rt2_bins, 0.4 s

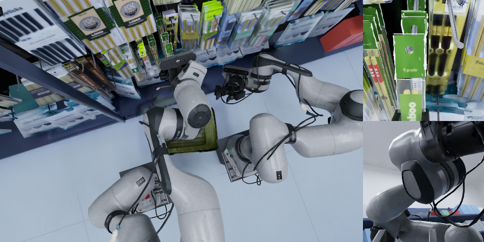R 240 -204 719, -36 68 64, 57 70 -42, 43. L 427 -46 778, 77 0 -64, 0 -100 0, 21. Camera 98 29 1514, 13 -5 -99, -31 -95 1

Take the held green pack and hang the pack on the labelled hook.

0 128 128 128 128 128 128 134 138 128 122 128 119 128 255
